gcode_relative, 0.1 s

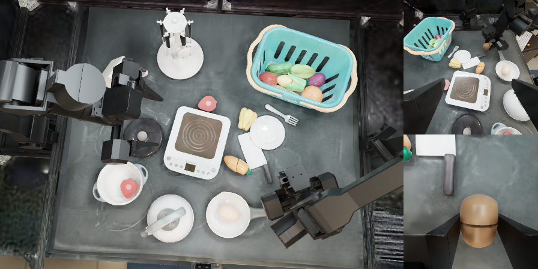R -128 -222 28, 28 5 -96, 36 -93 5, 40. L -16 110 296, -4 -77 -64, -100 5 0, 86. Camera -169 13 908, 21 1 -98, 3 -100 0

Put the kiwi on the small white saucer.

T1 G91 G1 X10.3 Y3.8 Z14.4 A0.0 B0.0 C-2.3 S35.4
